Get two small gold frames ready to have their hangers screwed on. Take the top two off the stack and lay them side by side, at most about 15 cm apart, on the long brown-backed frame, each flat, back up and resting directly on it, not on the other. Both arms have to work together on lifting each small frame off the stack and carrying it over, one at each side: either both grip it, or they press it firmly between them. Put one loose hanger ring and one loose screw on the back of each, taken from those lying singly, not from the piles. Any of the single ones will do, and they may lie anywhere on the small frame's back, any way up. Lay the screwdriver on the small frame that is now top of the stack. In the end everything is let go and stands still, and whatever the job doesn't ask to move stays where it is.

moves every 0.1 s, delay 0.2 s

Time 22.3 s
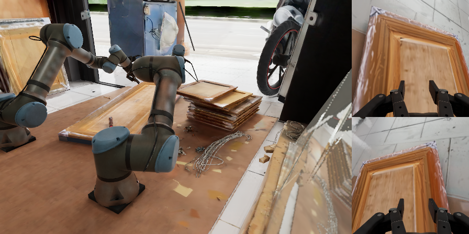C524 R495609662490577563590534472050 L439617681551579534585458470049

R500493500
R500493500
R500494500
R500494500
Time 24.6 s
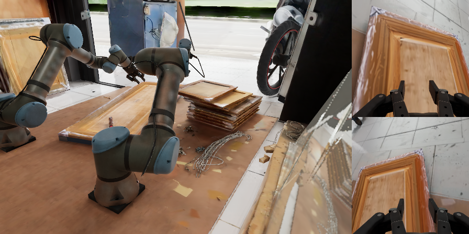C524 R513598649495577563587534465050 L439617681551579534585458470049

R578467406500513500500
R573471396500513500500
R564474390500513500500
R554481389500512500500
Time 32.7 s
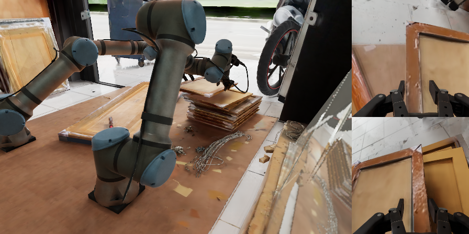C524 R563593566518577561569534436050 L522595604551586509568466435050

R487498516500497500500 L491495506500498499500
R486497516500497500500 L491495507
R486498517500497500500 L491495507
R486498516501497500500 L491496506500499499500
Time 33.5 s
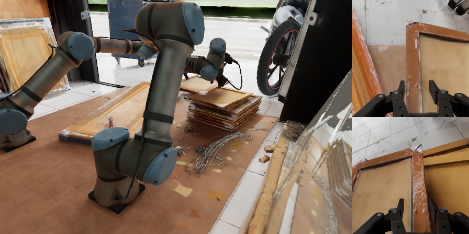C524 R556593576516577561572533439050 L513595612550586511571467438050

R486498517 L491496508500499499500
R488498515500497500500 L492495505
R488498515 L492495505500499499500
R487498515501497500500 L492495506
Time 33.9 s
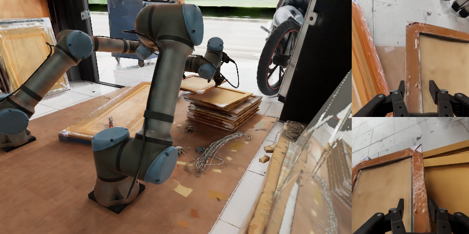C524 R552593581514578561573534441050 L509595616550586513572467439050

R486497516 L491496507500499499500
R486497516501497500500 L491496507499499499500
R486497516 L491496507499498499500
R486498516500497500500 L491495507
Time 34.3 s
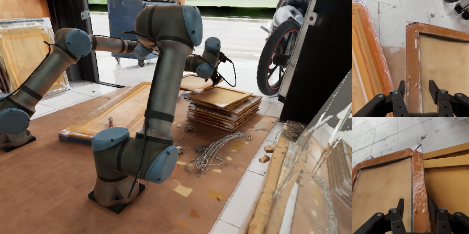C524 R549593586513577562575534443050 L505594620550586514573467441050

R486498516 L491495506
R487498515500497501500 L492495505500499499500
R487498515 L493496505
R487498515501497501500 L492496506500499499500
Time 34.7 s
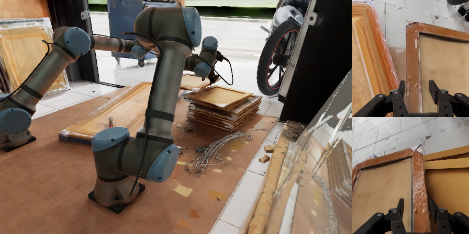C524 R545593591511578562576533444050 L500594624550586514575466443050

R485498516501497500500 L491495508500499500500
R486498516501497500500 L491495507
R486497516 L491496507500499499500
R486497516500497500500 L491496507500499499500
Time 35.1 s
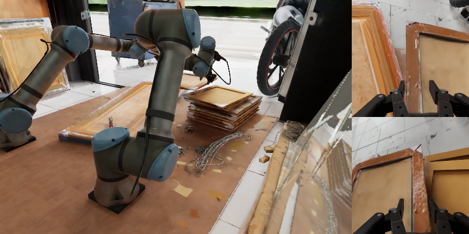C524 R543593595510578562577534446050 L497594627549586515576466444050

R486498516 L491496507
R487498515 L492495506500499499500
R487498514501498501500 L492496505
R487498514 L493496506500499499500
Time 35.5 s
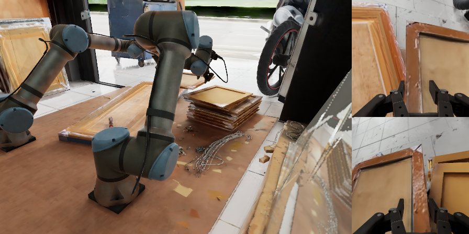C524 R539592600509578562578533448050 L493594631549586516577467446050

R486499516501497501500 L492497507500499499500
R485499516500497500500 L491497507500498499500
R485498516500497500500 L491496507
R485498516500497500500 L491496507500499499500
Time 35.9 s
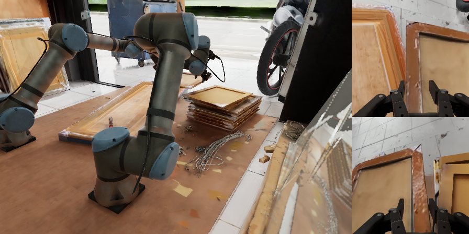C524 R536593604507577563579534449050 L489594635549586517578466447050

R485498516501497501500 L491496507500499499500
R487499514 L493497505
R486499514501497501500 L493497506500499499500
R486500515 L493498507
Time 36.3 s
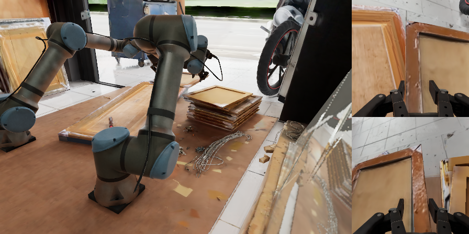C524 R532593610506578563581534451050 L484594639548586519579466450050

R485500516 L492499507500499500500
R485501515500497500500 L492499507
R486501515 L492499506500498499500
R485501515500497500500 L491499507
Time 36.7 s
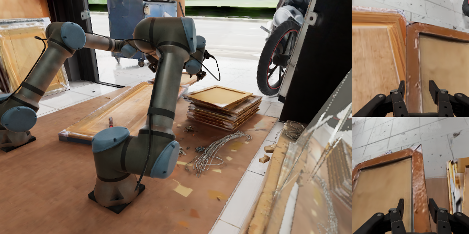C524 R529594614505577563581534452050 L481595642548586520580467451050

R485501515501498501500 L491499507
R486501514 L493499506500500499500
R487502514501497500500 L493500506500499499500
R487502514 L494500506
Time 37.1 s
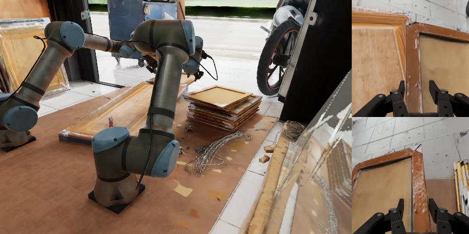C524 R526595619503578563582534454050 L477596646547586521581466452050

R486503515500497500500 L492501506500499500500
R485503515 L492501507500499500500
R485503515500497501500 L492502507
R485503514501497501500 L492502507500499499500
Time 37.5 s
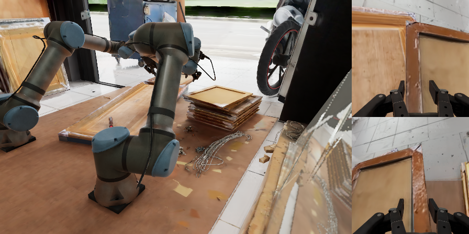C524 R523596623502578563583533456050 L473598649547586521582466454050

R486504514501497501500 L493503506
R487503513 L494503505500499499500
R487503514500498500500 L494502506
R486504513 L494504506500499499500
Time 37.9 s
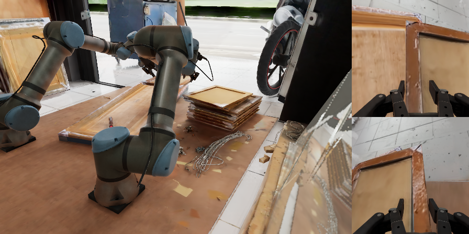C524 R520598627500577563584534458050 L470600653546586522583467456050

R485505514500497500500 L493504507
R486506513 L493506506500498499500
R486505514501497501500 L493507506
R485505514 L493507506
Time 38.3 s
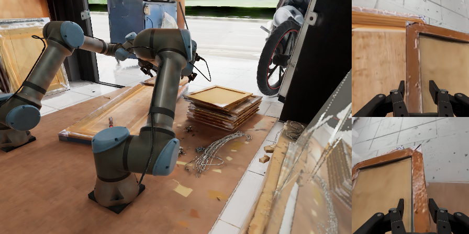C524 R516601632500578563585533459050 L466601656546585524584466457050

R485505515501497500500 L493506507500499500500
R486504513 L494506505
R487504512500497500500 L495507505
R486504513 L494507506499499499500
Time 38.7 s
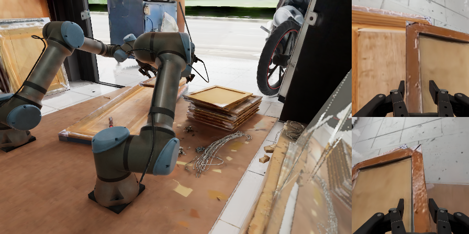C524 R514603636499577563586534461050 L463604659546585525585467459050

R485505514500497501500 L493507507
R485506514 L493507506
R485506513 L494507506500499499500
R485506513501497500500 L494508506
